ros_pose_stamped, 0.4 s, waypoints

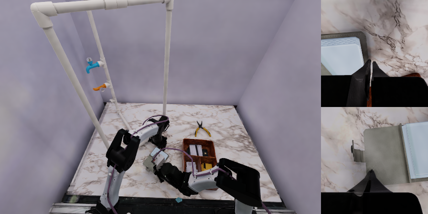R 207 96 21, 56 68 -48, 77 -64 -1, 0. L 344 53 22, 8 -6 -99, 81 -58 10, 0. Camera -85 68 834, 71 0 -71, 2 -100 1
right_pose: {position: {x: 0.2074, y: 0.0963, z: 0.0212}, orientation: {x: -0.780, y: -0.365, z: -0.459, w: 0.220}}
right_gripper: {position: 0.0000}
left_pose: {position: {x: 0.3441, y: 0.0531, z: 0.0218}, orientation: {x: 0.887, y: 0.458, z: 0.024, w: 0.046}}
left_gripper: {position: 0.0000}

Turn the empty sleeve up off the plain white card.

right_pose: {position: {x: 0.2024, y: 0.0854, z: 0.0035}, orientation: {x: -0.792, y: -0.376, z: -0.437, w: 0.200}}
left_pose: {position: {x: 0.3198, y: 0.0611, z: 0.0228}, orientation: {x: 0.892, y: 0.451, z: 0.000, w: 0.024}}
